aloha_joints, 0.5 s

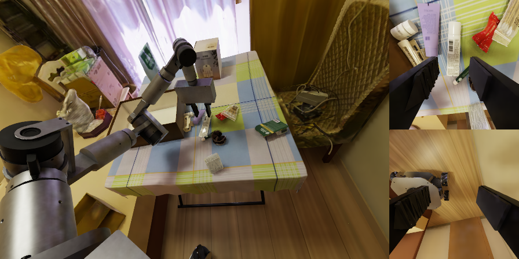R joints 136 -70 -54 -107 13 149 -8, 440 -444 -1, -30 2 -95, 1 -100 -2, 72. L joints 5 60 -70 -80 -46 122 -58, 688 390 85, 0 1 -100, 28 -96 -1, 47. Base. Head 35 55. Camera 291 27 596, 44 51 -74, 50 -82 -27
[0.086, 1.051, -1.224, -1.391, -0.801, 2.123, -1.008, 0.65, 2.368, -1.221, -0.936, -1.860, 0.234, 2.593, -0.134, 1.00, 0.000, 0.000, 0.000, 0.604, 0.951]

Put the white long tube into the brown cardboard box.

[0.175, 1.059, -1.207, -1.342, -0.765, 1.994, -0.937, 0.64, 2.368, -1.221, -0.936, -1.860, 0.234, 2.593, -0.134, 1.00, 0.000, 0.000, 0.001, 0.601, 0.950]
